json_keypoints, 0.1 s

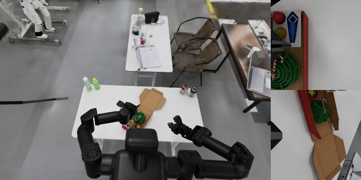R 361 -255 157, 54 45 -71, 64 -77 0, 0. L 427 66 118, 0 0 -100, 86 -51 0, 6. Camera -103 28 1376, 55 1 -84, 3 -100 1
{"right": {"points": [295.8, -309.8, 241.5, 354.7, -247.7, 156.9, 367.6, -263.1, 156.9]}, "left": {"points": [427.4, 66.2, 237.6, 438.3, 59.4, 117.6, 416.0, 72.7, 117.7]}}

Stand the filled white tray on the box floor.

{"right": {"points": [295.7, -309.7, 241.4, 354.6, -247.6, 156.7, 367.5, -262.9, 156.8]}, "left": {"points": [427.9, 60.9, 236.0, 436.1, 55.5, 116.0, 418.8, 65.5, 116.0]}}
